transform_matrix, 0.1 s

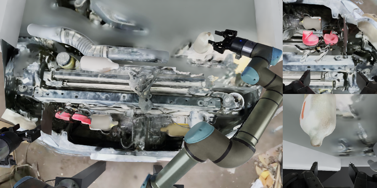R 895 -474 589, 52 74 -43, -82 57 -1, 63. L 367 358 709, 47 -1 -88, 1 100 0, 88. Camera 357 -122 1530, 21 2 -98, 6 -100 0
right matrix: -0.242 -0.821 0.518 0.895 -0.359 0.571 0.738 -0.474 -0.901 -0.007 -0.433 0.589; gripper: 0.063
left matrix: -0.884 0.015 0.467 0.367 0.011 1.000 -0.011 0.358 -0.467 -0.005 -0.884 0.709; gripper: 0.088

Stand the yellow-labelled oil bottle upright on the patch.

right matrix: -0.245 -0.825 0.509 0.890 -0.378 0.565 0.733 -0.466 -0.893 -0.013 -0.450 0.592
